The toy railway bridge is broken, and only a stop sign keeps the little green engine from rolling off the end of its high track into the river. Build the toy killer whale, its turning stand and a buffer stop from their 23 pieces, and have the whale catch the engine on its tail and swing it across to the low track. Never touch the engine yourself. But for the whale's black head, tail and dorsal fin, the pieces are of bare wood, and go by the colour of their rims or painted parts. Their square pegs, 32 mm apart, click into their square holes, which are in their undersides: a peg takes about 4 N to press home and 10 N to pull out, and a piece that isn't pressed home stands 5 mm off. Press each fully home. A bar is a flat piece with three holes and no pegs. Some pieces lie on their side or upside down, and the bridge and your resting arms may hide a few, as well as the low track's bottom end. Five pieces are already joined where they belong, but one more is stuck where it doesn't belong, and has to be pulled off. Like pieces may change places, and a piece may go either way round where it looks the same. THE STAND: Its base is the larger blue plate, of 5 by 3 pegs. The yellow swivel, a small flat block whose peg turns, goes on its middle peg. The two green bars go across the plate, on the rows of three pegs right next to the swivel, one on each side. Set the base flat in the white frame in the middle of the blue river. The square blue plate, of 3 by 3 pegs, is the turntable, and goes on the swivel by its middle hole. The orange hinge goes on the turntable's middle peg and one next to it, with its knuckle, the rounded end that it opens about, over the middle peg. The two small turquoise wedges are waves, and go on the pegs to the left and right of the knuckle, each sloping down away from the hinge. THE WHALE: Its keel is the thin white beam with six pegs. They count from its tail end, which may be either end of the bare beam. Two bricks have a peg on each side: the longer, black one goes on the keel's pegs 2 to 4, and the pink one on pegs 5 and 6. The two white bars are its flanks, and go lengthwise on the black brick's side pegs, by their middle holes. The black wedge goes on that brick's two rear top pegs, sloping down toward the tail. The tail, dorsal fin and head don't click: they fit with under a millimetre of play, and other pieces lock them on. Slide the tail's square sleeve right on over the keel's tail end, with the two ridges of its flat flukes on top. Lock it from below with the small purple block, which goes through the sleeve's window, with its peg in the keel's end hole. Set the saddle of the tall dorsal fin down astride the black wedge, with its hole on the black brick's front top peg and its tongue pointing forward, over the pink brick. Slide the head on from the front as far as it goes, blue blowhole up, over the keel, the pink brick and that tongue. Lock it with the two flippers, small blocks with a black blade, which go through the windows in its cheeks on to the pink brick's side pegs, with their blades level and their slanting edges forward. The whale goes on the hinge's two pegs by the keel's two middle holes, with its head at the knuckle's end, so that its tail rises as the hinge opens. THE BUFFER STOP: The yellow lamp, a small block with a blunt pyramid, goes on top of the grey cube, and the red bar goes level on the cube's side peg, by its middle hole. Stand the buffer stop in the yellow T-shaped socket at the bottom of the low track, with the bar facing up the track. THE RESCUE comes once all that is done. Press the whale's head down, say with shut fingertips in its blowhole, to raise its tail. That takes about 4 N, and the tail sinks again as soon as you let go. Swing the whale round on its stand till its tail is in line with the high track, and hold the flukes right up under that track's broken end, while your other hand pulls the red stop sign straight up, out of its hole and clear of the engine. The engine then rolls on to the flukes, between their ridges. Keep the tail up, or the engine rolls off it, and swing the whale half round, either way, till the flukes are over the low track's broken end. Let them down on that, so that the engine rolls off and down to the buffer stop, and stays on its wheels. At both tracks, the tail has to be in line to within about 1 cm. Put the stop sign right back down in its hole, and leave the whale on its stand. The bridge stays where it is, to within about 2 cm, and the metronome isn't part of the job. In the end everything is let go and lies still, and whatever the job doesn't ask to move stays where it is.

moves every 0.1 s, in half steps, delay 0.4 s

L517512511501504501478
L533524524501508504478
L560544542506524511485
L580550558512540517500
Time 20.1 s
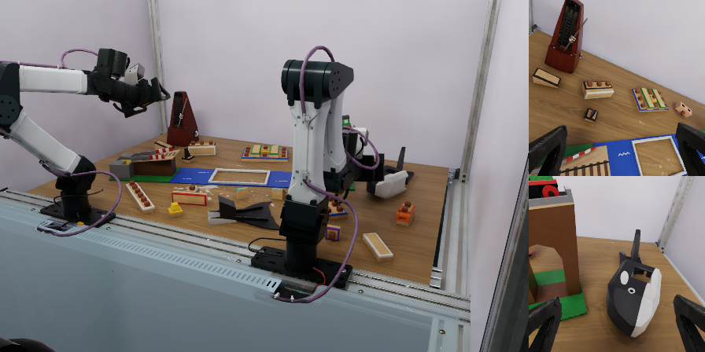C521 R565595524550516585587486452090 L418566576546537581585455472090

L596554568519562524500
L608546569524578527500
L610520571534590525500
L615492576540598522500
L617490572543602522500
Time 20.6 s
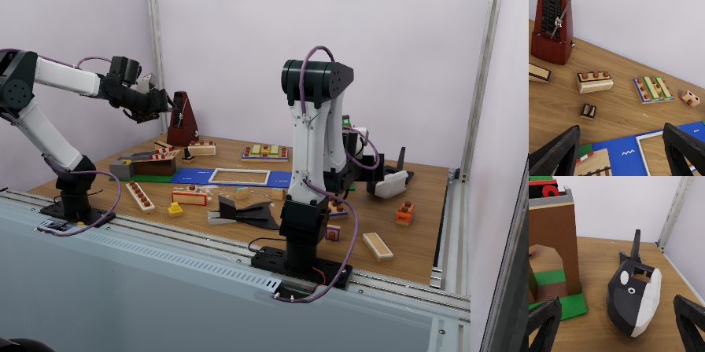C521 R565595524550516585587486452090 L425578581551545573585460466068

L611506564537604525500
L602530550530604529500
L595550543523602534500
L591562533517596534500
L592570523513592532500
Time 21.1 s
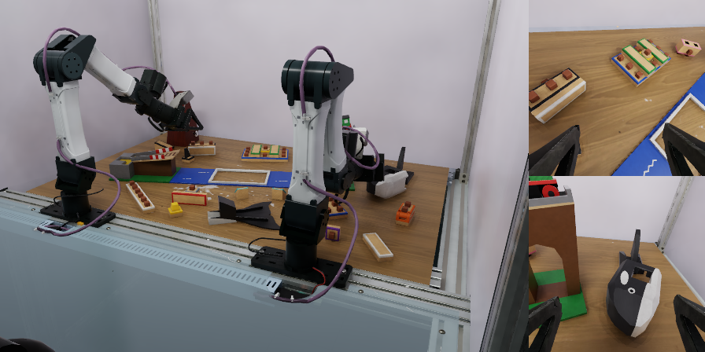C521 R565595524550516585587486452090 L444591596571554545564479426068

L585570505507578527500
L576568491500566523500
L555558475496546516500
L544544473493528507500
L522522471492516503500
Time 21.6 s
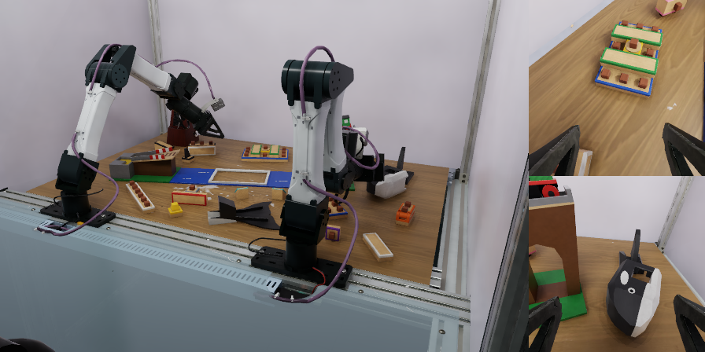C521 R565595524550516585587486452090 L463602612574566515519501402068

L511504480493510499500
L506490491497506497500
L504486496499506496500
L506488494497504494500
L506488494497504494500
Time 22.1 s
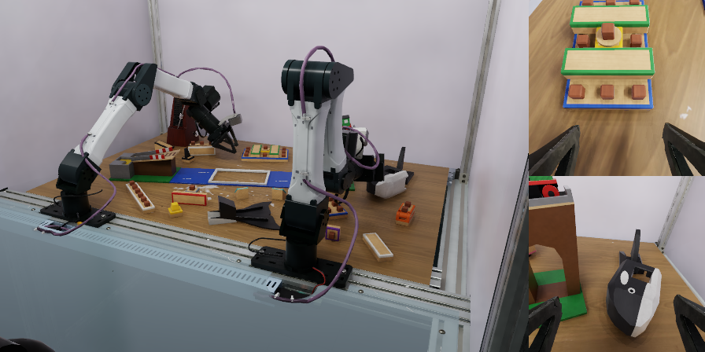C521 R565595524550516585587486452090 L474614611569573498496501400068

L506488494497504494500
L504490496499504496500
L503494497
hold
L500504497
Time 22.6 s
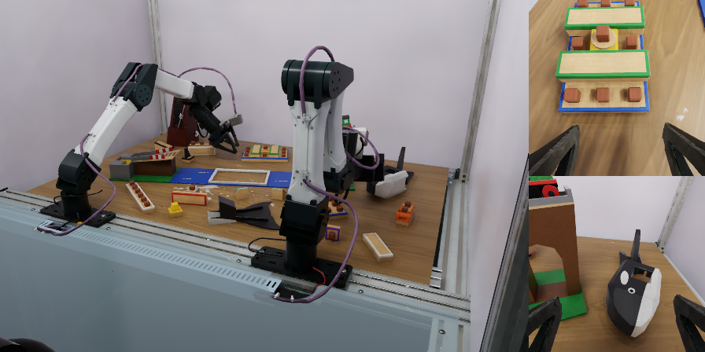C521 R565595524550516585587486452090 L474613610568573498495501400068

L500504500
L499504501
hold
hold
hold
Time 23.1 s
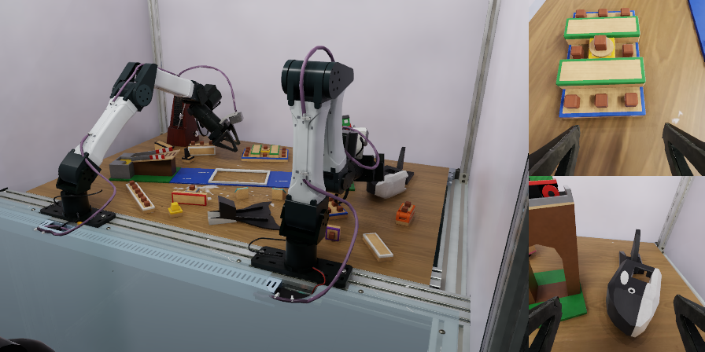C521 R565595524550516585587486452090 L475612610570571496493501400068

hold
L507494504
L517490505503500497500
L520496505
L520504500
L521516498
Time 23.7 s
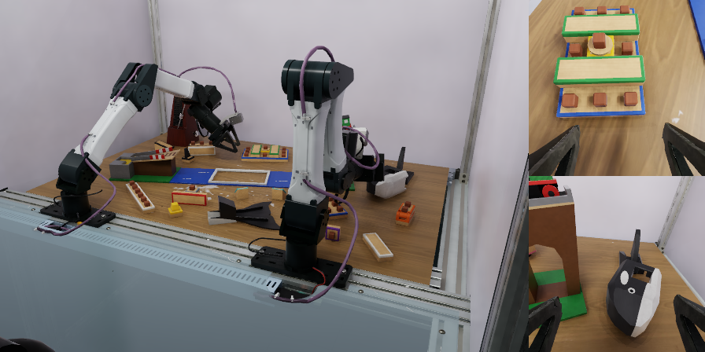C521 R565595524550516585587486452090 L475612609570571495493500400068

L527520498
L528518500
L527512504
L524508507
L524506510504496499500
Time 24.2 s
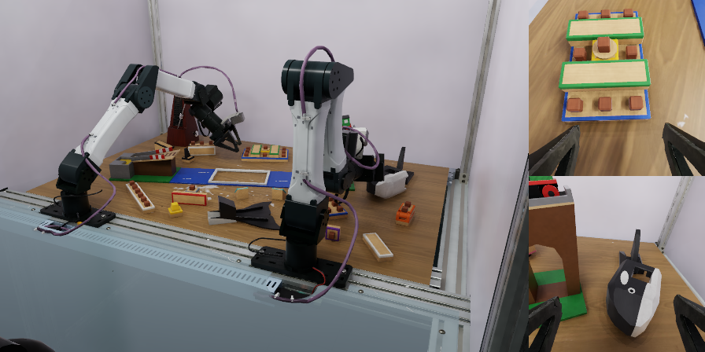C521 R565595524550516585587486452090 L476613610570571496493501400068

L520504511504496499500
L519506510504496499500
L517508508504496499500
L516504510504496499500
L514502508503496500500
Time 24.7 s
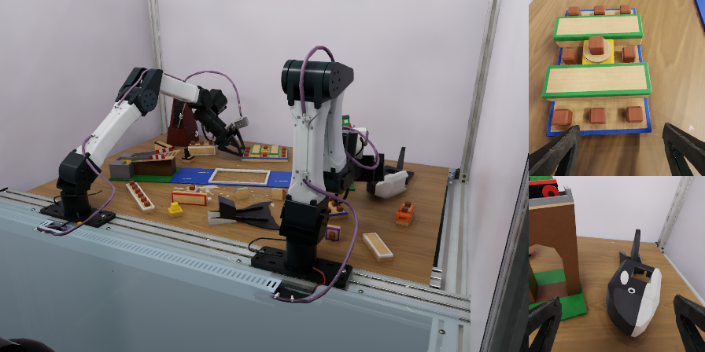C521 R565595524550516585587486452089 L480616609570571494492500400068

L511502508
L509502506
L507502504
L504502504
L504500504
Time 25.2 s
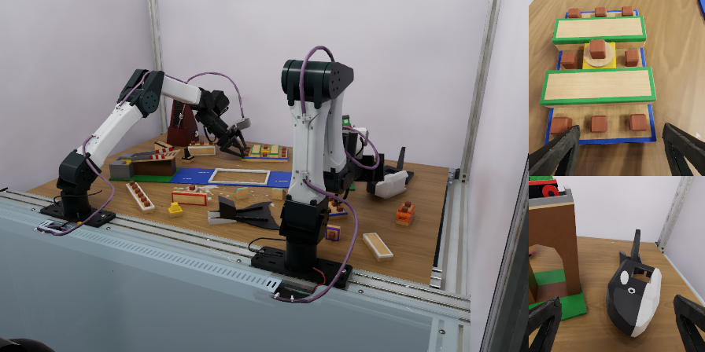C521 R565595524550516585587486452089 L481617610571571494492500400068

L504502504
L501502504
L500500506
L497502506
L497502503
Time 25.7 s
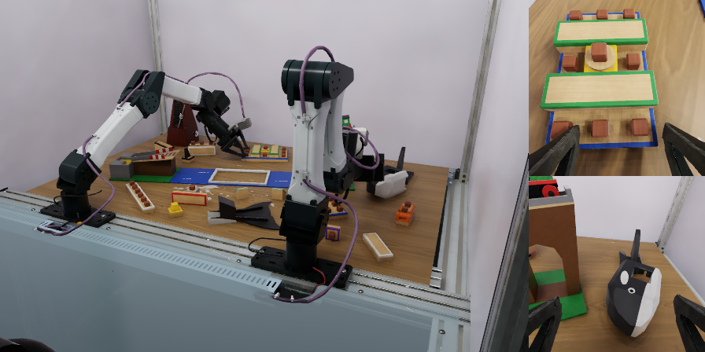C521 R565595524550516585587486452089 L482617610571570495493500400068

hold
hold
L499500499500500500464
L499500499500500500464
L499502499501500501477
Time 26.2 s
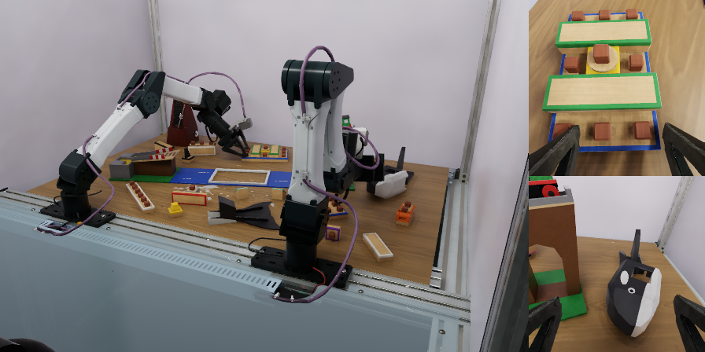C521 R565595524550516585587486452089 L483617610570571496493501400068

L499502499501500501488
L499502499501500501488
L497502500500500500488
L497494500
L497486500
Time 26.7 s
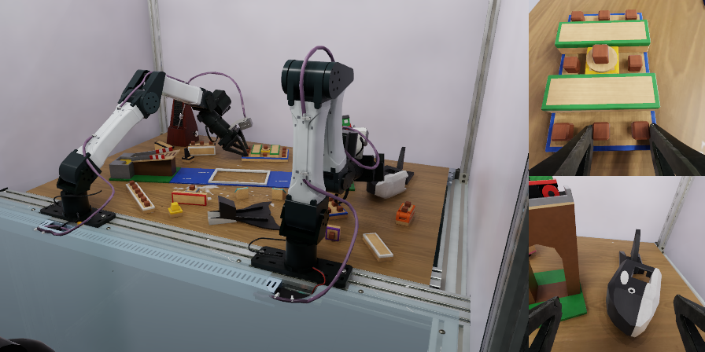C521 R565595524550516585587486452089 L483617610571571496493501400045

L499472499
L500458497
L500440497
L500424497
L501428499
L506436497503502494490
L507450496503502494490
L507454496503502494490
L507452498503502491490
L508450500503504491490
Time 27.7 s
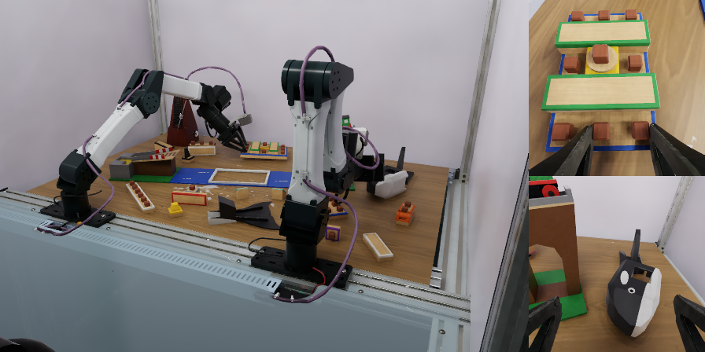C521 R565595524550516585587486452089 L482613611568573496495500400045

L508450500504504490490
L511452500504504490490
L510466498503504491490
L507470496503504491490
L507472498501502493490
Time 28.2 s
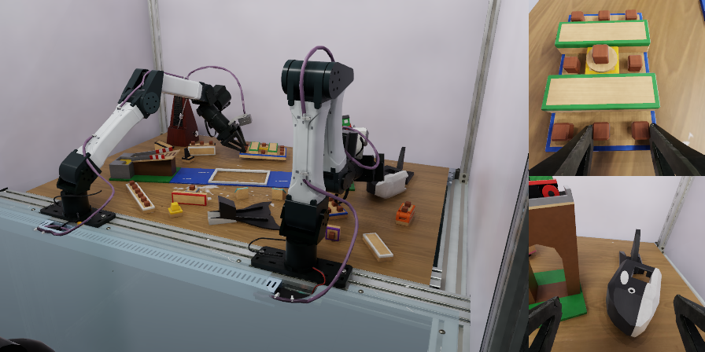C521 R565595524550516585587486452089 L481613610567574496495499400045

L504478499503502494490
L503484500
L501490501
hold
L501504501
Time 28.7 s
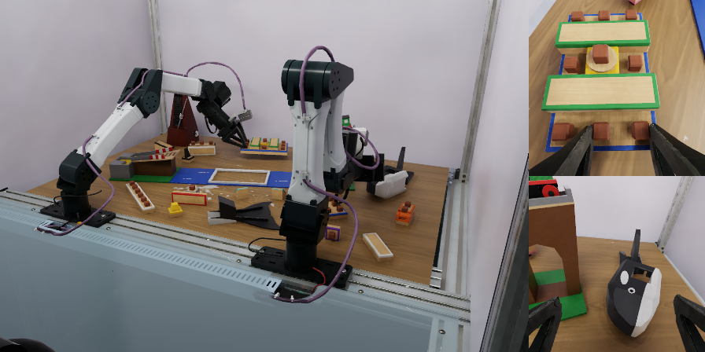C521 R565595524550516585587486452089 L482610610569572496494500400045

L501508501
L501508501
L500508503
L500506503
L499506501
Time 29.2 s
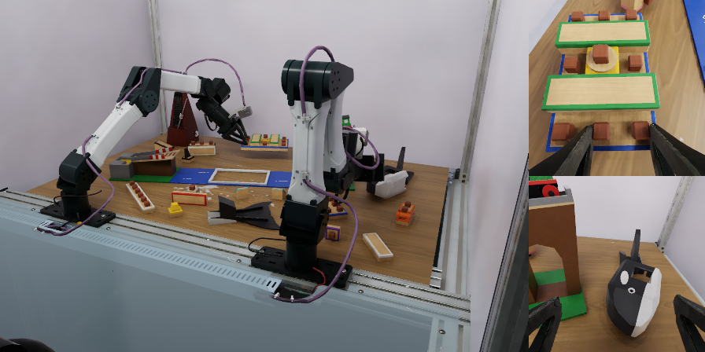C521 R565595524550516585587486452089 L483607610570571496494501400045

L499506501
L499508501
L497508500
L499508499
L499508499
L499508499
L494488492
L491470486
L478464451
L465456421
L452464383500502500490
L456466373507504496490
